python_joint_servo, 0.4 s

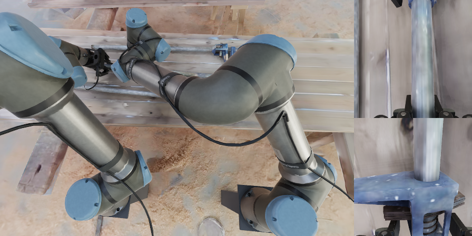R joints -40 -140 -65 -52 98 144, 605 282 43, 1 24 -97, -100 5 0, 64. L joints -54 -116 -114 -29 62 130, 618 427 34, 39 -31 -87, -91 5 -42, 26. Camera 67 -1 758, 36 7 -93, 8 -100 -4
right.servo_j([-0.694, -2.436, -1.136, -0.916, 1.718, 2.519])
right.gripper.move(0.064)
left.servo_j([-0.946, -2.020, -1.996, -0.513, 1.084, 2.263])
left.gripper.move(0.026)

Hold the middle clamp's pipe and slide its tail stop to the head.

right.servo_j([-0.692, -2.444, -1.134, -0.910, 1.717, 2.520])
left.gripper.move(0.000)
